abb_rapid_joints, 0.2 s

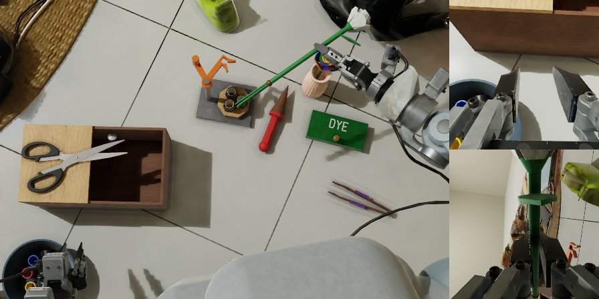R joints -79 44 17 97 109 -21 -18, 470 -194 311, 74 64 -19, -1 -28 -96, 9. L joints 58 -3 65 -115 -62 -33 -33, 179 361 167, 64 -9 -76, -13 -99 1, 32. Camera 115 53 1435, 16 -3 -99, -17 -99 0
T_ROB_R: MoveAbsJ [-79.2,43.8,17.1,96.6,108.5,-20.8,-18.2], vmax, fine, tool0;
T_ROB_R: g_MoveTo 8.9;
T_ROB_L: MoveAbsJ [58.5,-2.7,65.2,-115.2,-61.9,-33.5,-33.2], vmax, fine, tool0;
T_ROB_L: g_MoveTo 31.6;

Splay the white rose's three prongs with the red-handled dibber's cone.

T_ROB_R: g_MoveTo 0.0;
T_ROB_L: MoveAbsJ [56.3,-2.6,63.2,-122.1,-56.8,-28.4,-37.7], vmax, fine, tool0;
T_ROB_L: g_MoveTo 31.7;
